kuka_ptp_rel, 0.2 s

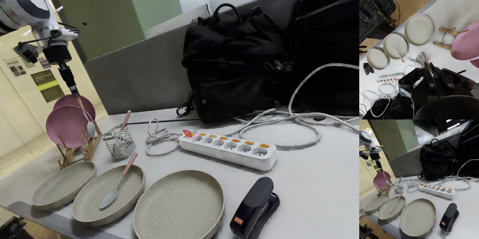R joints 39 25 -8 -97 4 115 63, 530 330 289, -12 -8 -99, 54 83 -14, 15. Camera 104 -325 356, 78 49 -38, 41 -87 -29

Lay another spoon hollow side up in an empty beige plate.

PTP_REL {A1 -7.31, A2 -3.37, A3 3.12, A4 -9.21, A5 14.11, A6 3.66, A7 -12.70}
GRIP(0.0)
